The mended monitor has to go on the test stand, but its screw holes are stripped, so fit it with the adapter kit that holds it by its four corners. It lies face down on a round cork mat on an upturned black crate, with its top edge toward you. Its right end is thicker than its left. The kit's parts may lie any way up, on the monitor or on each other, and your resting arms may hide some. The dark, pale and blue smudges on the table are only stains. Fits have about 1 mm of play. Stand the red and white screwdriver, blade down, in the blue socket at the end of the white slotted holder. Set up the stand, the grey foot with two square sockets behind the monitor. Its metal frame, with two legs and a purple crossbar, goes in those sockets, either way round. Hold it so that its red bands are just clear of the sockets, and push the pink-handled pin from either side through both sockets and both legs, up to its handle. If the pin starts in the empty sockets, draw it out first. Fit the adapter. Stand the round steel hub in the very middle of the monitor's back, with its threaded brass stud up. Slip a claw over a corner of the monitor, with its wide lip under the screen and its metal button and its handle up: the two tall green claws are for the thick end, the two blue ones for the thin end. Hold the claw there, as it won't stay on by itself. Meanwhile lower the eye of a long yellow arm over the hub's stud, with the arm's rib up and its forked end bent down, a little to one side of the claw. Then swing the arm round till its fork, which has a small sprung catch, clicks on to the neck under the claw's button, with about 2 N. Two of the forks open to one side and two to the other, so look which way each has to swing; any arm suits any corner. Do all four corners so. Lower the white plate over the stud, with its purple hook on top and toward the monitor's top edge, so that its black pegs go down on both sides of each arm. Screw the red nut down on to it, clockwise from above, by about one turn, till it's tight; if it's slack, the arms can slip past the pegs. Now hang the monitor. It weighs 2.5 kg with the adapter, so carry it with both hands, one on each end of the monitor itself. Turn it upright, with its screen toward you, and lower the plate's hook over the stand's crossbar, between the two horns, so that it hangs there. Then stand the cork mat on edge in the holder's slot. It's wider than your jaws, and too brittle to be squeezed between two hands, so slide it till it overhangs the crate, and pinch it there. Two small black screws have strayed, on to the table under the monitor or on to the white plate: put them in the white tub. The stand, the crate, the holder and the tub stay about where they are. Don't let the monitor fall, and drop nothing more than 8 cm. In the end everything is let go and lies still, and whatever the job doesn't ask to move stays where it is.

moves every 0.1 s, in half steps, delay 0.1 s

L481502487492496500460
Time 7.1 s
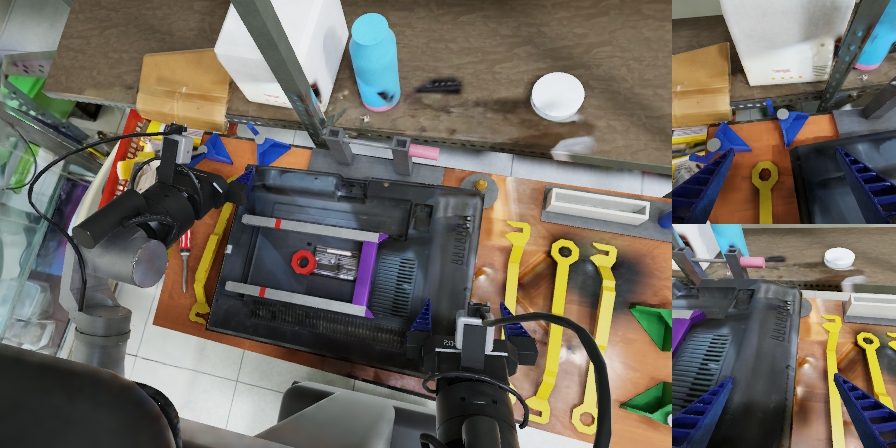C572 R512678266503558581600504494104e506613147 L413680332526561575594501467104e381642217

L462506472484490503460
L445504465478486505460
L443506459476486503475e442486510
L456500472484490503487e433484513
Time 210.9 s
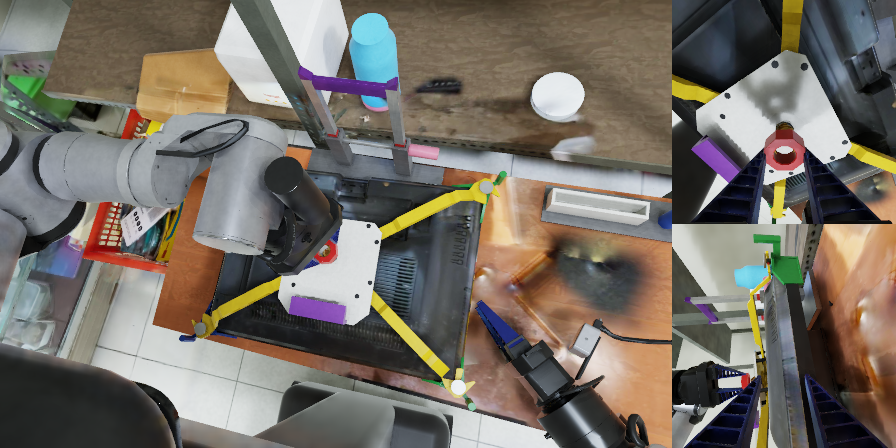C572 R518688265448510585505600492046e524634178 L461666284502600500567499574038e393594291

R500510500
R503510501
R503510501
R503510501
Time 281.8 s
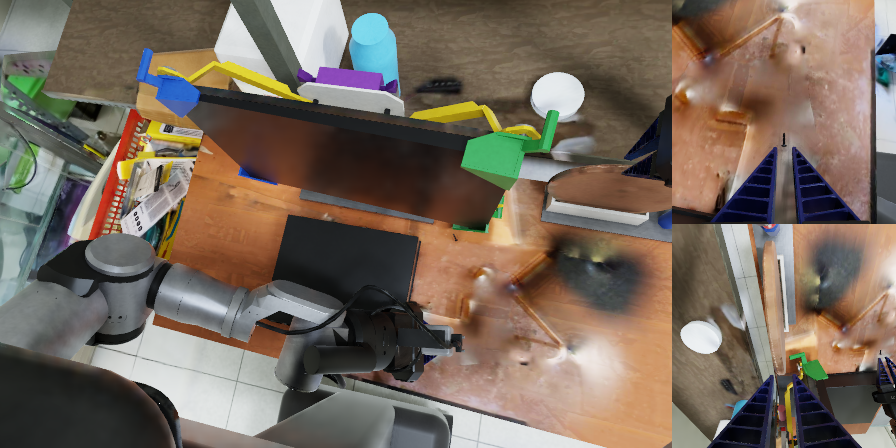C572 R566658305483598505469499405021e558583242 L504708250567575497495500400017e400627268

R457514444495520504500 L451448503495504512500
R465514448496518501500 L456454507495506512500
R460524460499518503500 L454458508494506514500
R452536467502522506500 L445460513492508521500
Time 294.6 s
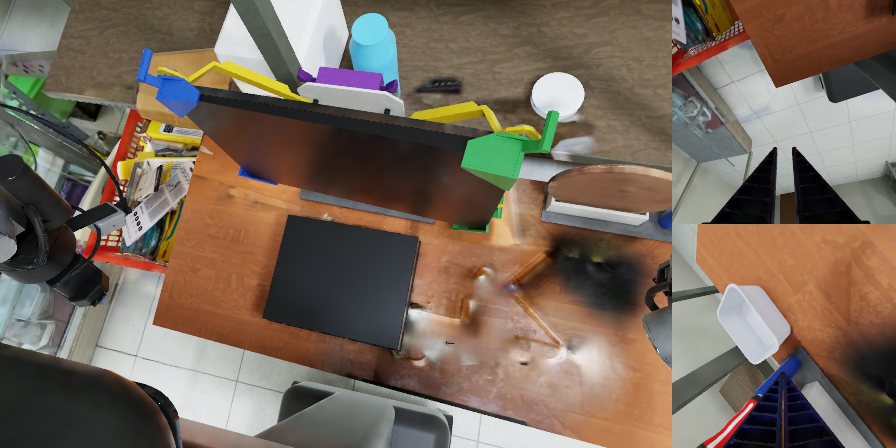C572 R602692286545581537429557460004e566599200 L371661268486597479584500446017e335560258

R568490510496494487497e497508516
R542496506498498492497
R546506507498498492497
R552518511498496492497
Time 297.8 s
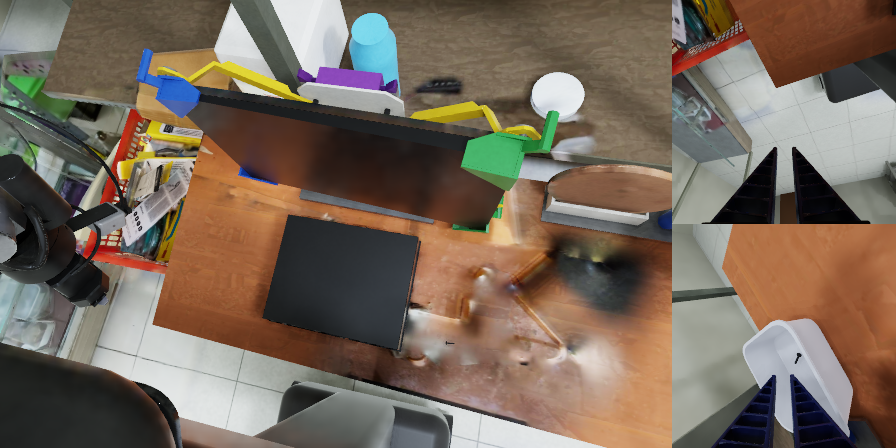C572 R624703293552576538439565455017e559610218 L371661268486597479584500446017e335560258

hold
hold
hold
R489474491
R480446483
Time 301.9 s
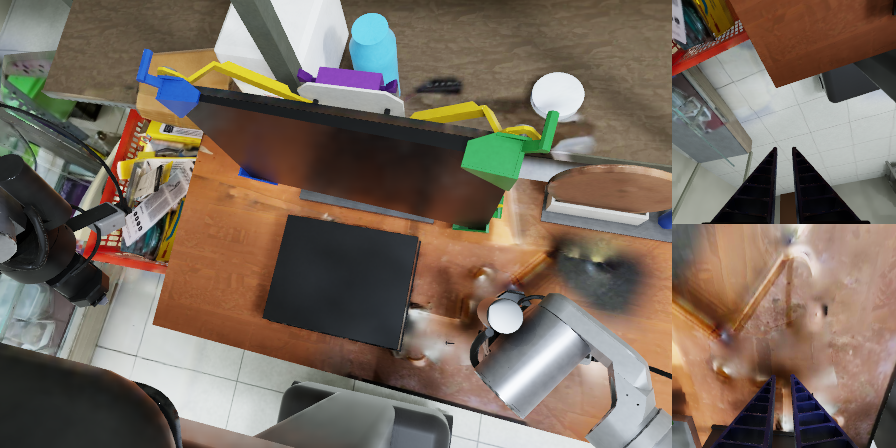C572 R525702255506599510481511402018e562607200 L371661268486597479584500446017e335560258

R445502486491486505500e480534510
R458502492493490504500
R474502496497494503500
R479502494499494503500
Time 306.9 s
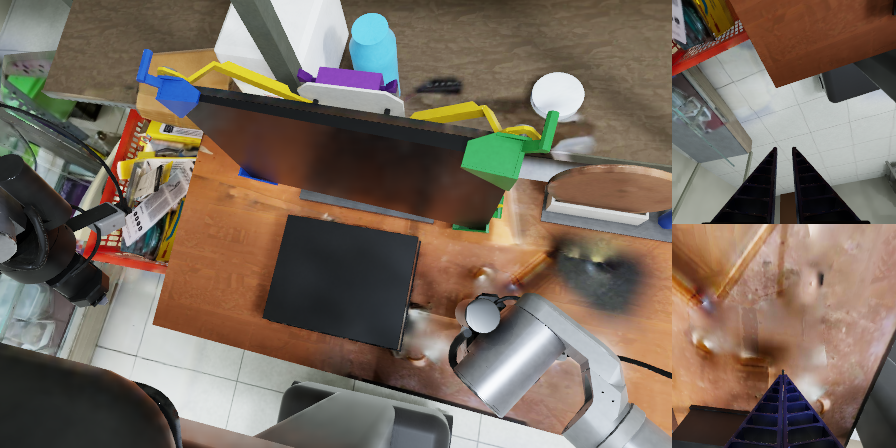C572 R518702254501600510486510401003e560610200 L371661268486597479584500446017e335560258

R543498510508510498498
R545498509510510497498e502488474
R556494518514514498498e504482465
R572494517513516496498
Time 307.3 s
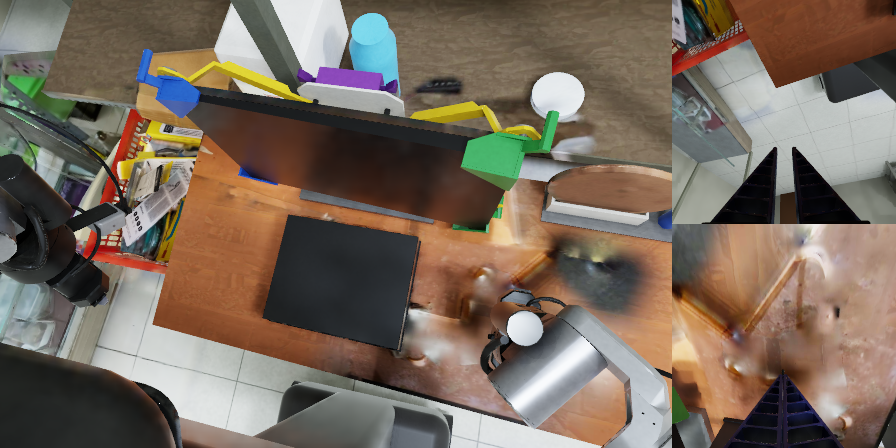C572 R529701258504598518478519404003e563605194 L371661268486597479584500446017e335560258

R545496511508510498498
R545498509508510498498
R556496518512514498498
R573496519514516498498
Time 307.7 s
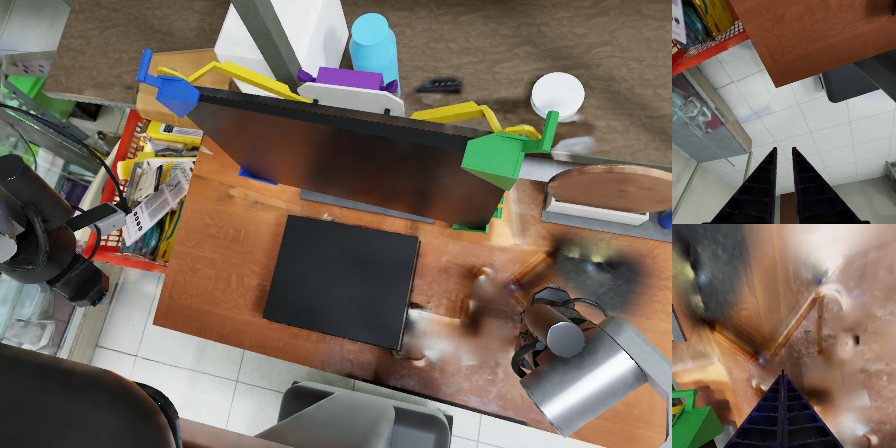C572 R539700262507596526470527408003e564601190 L371661268486597479584500446017e335560258

R545498511508510498498
R547498509508510498498
R558496518514514498498
R574496517513516496498e495500476
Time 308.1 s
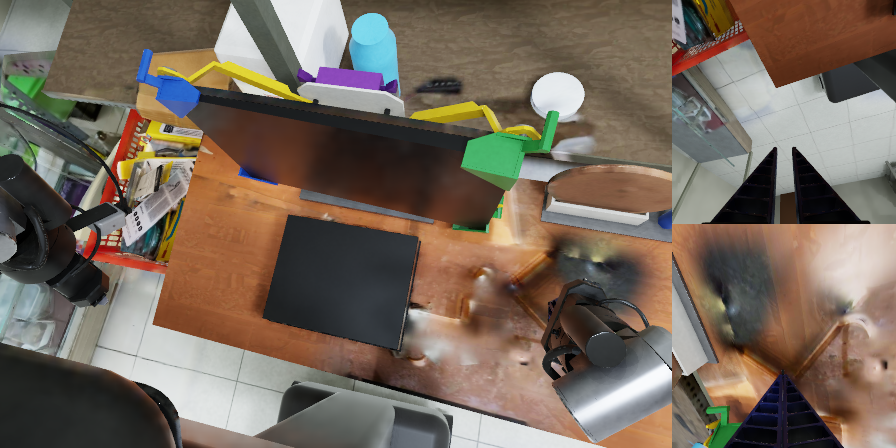C572 R550699266511594533462535414003e564598187 L371661268486597479584500446017e335560258

R544498507508510498498
R545496511508510498498
R558496518512514498498
R571494520511516496498
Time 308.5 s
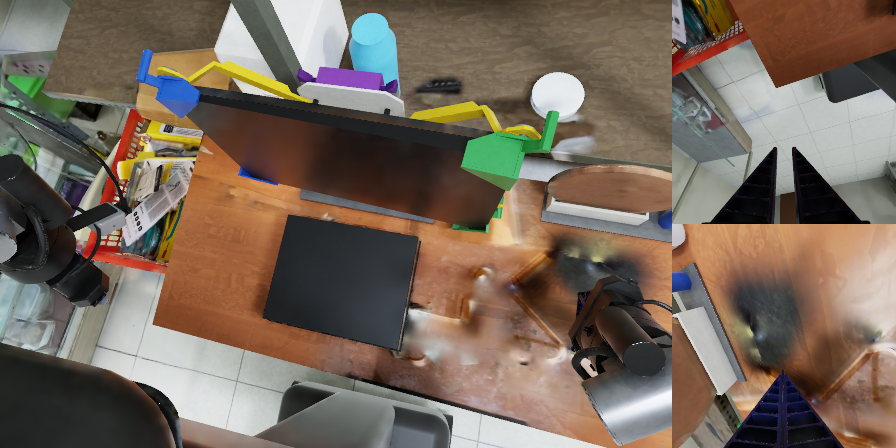C572 R561698269515591539456542421003e564598184 L371661268486597479584500446017e335560258

R543498510506510498498
R543496512506510498498
R557494520510514497498
R570492524511516495498e492520500
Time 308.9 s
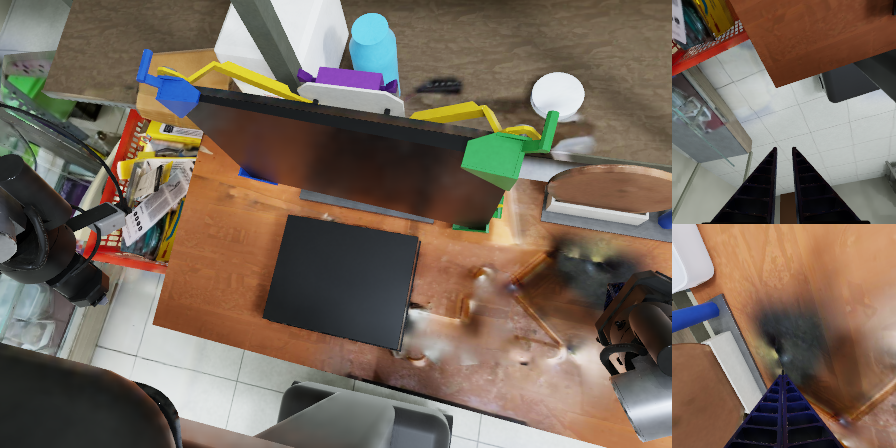C572 R572697272521588543450547428003e563598184 L371661268486597479584500446017e335560258

R543494516505510496498
R543492516505510496498
R558490524506514494498
R571490526506516492498
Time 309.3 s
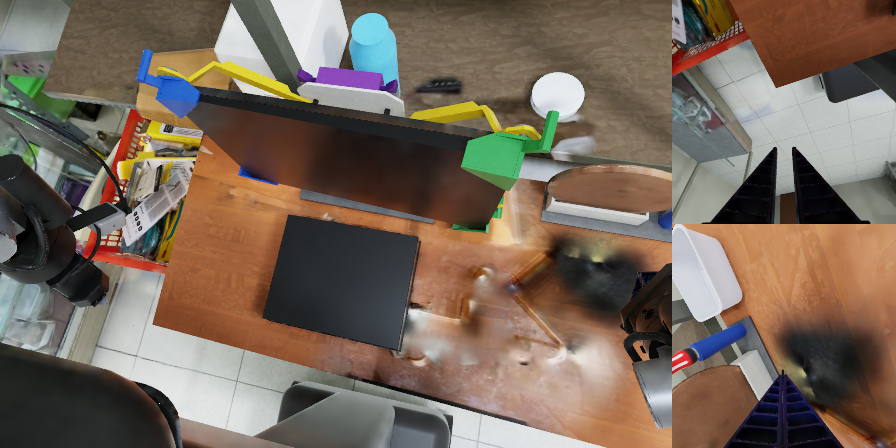C572 R583695276527585545445552435003e562601184 L371661268486597479584500446017e335560258

R541492517503510495498
R542492514503510495498
R557490522502512493498
R569486527501516491498
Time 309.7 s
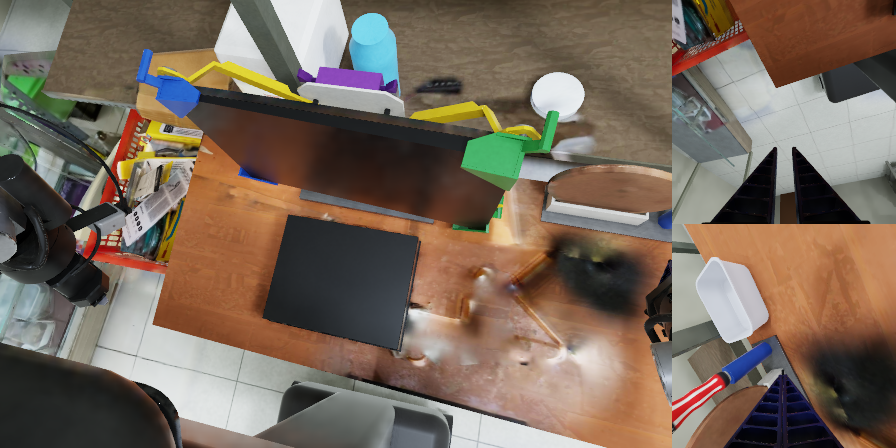C572 R594694280535582545442556441003e562604188 L371661268486597479584500446017e335560258

R541492517503510495498e495518516
R538494515503510495498e493520517
R558492519502514493498
R568486529504516492498
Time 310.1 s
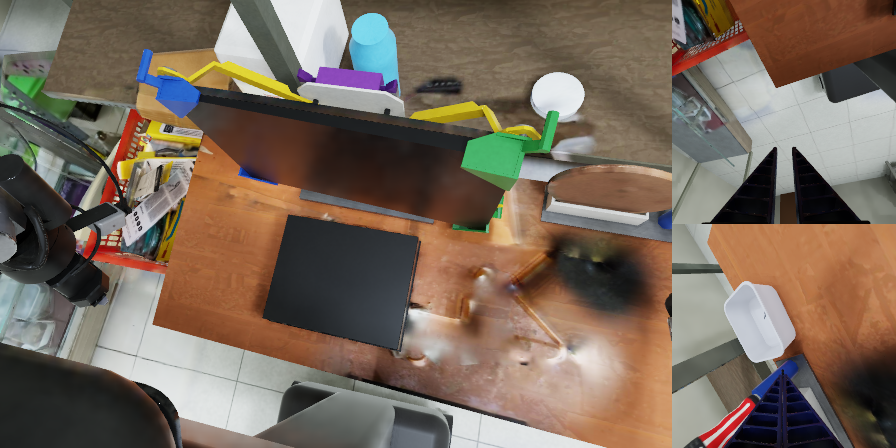C572 R605692284543580542440560447003e561607193 L371661268486597479584500446017e335560258

R541492517501510496498
R538508515501508496498
R550520520500510494498
R545518517501508496498
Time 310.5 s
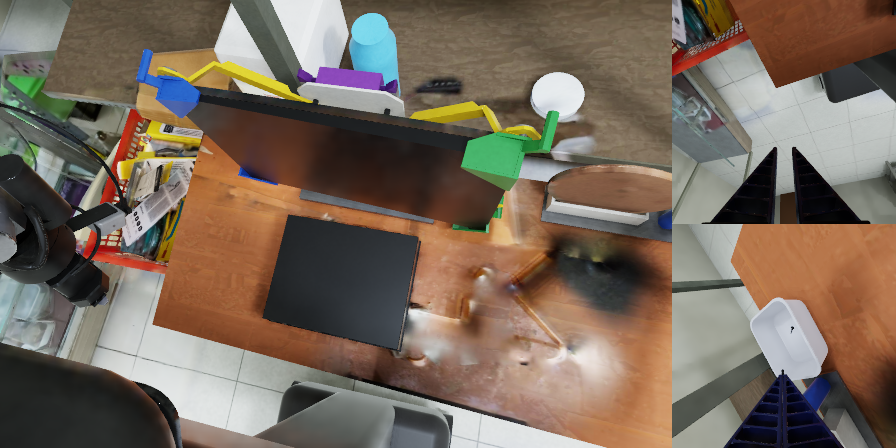C572 R615691289550577540439564453003e561609200 L371661268486597479584500446017e335560258

R528524514
R519532509
R513532507498502501498
R510520505
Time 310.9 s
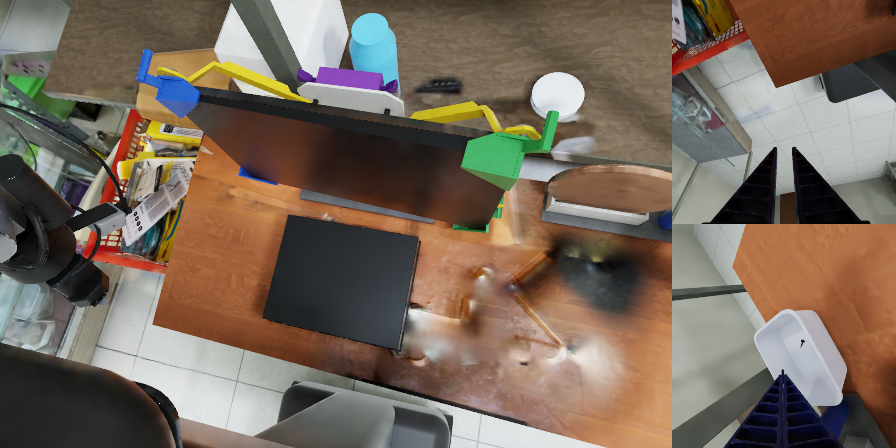C572 R621696292552576539438565455003e559613208 L371661268486597479584500446017e335560258

R506516505
R505518503
R505518503
R503514503
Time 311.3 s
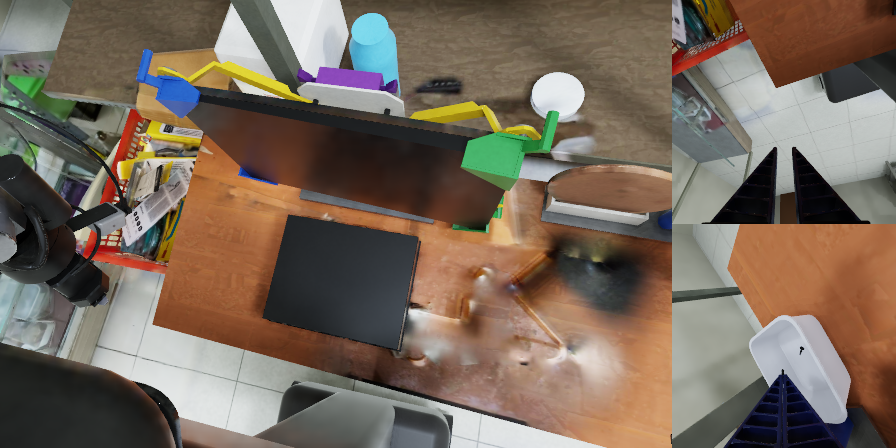C572 R623700293552577538438564455003e557614212 L371661268486597479584500446017e335560258

R503510503
R503512501
R503512501
R503512501
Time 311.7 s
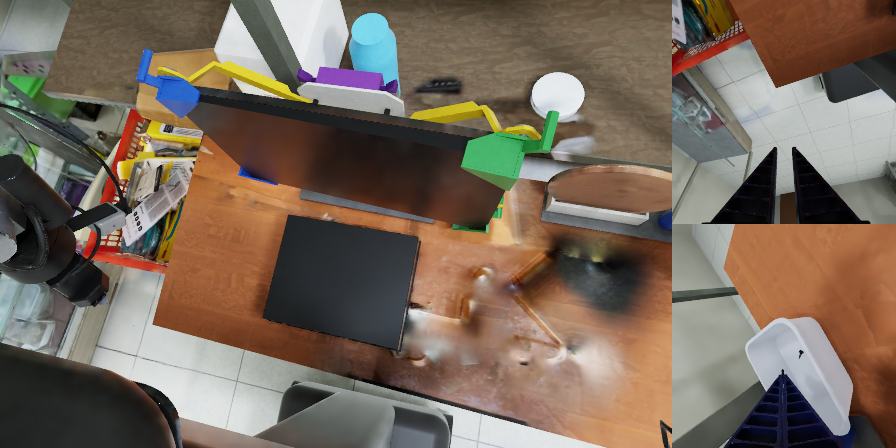C572 R624702293552577538438564455003e556615215 L371661268486597479584500446017e335560258

R501506502
hold
hold
hold
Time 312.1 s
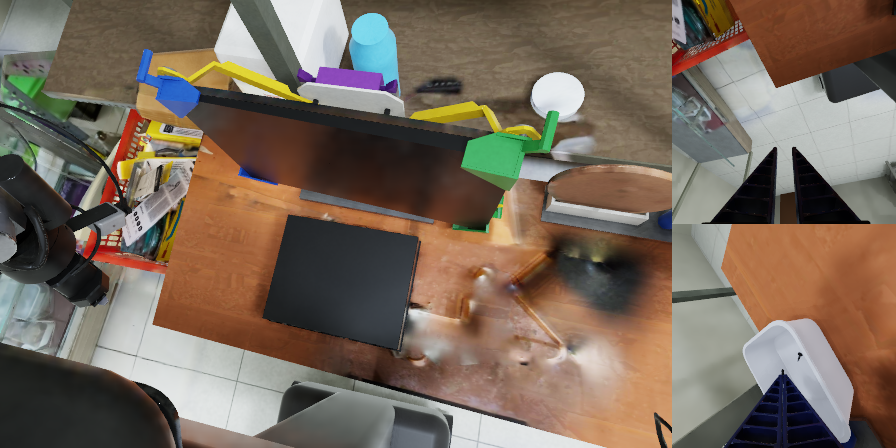C572 R624703293552577538438564455003e556615216 L371661268486597479584500446017e335560258

R498502501500500500516
R498502501500500500516
R500500500500500500511
hold
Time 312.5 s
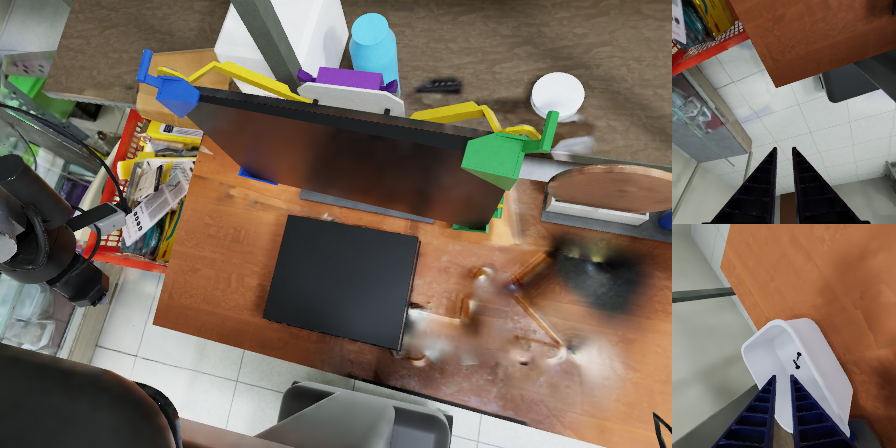C572 R624703293552577538438564455017e556615216 L371661268486597479584500446017e335560258

hold
hold
R492478494
R483456486
R478438484
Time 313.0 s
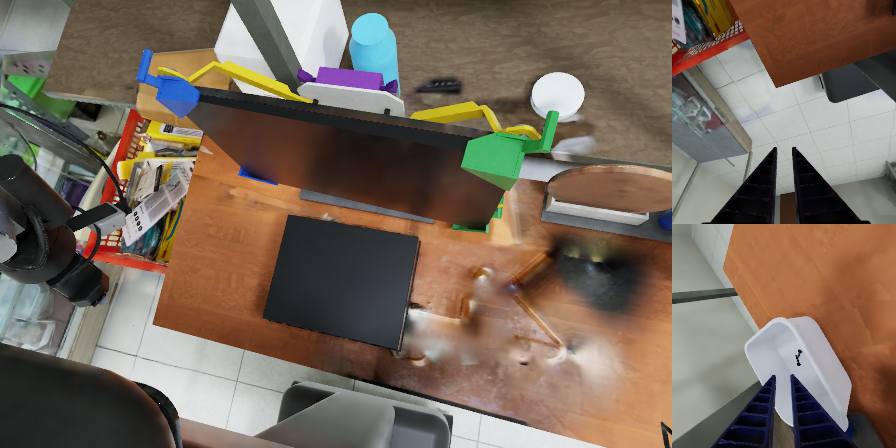C572 R623700292552577538438564455017e557614213 L371661268486597479584500446017e335560258

R474430483
R476418484
R477412486
R481410491e516464457
